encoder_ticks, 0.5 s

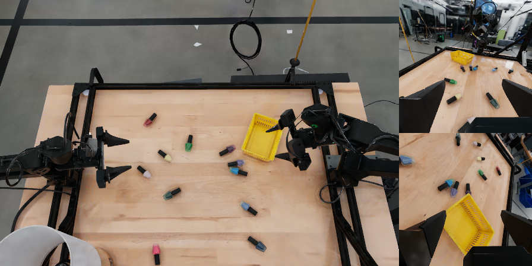R joints -24 42 27 -27 -12 -59, 76 -219 142, 12 74 -66, 73 39 56, 80. L joints 6 1 4 -13 -5 -7, 31 230 165, 16 -97 -17, -98 -18 11, 80. Camera -294 1 1034, 41 1 -91, 0 -100 -1
1774,2529,2359,1742,1914,1380,80,2113,2059,2096,1904,1994,1969,80

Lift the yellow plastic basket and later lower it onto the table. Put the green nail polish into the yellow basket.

1602,2775,2511,1557,1836,1028,80,2113,2059,2096,1904,1994,1969,80
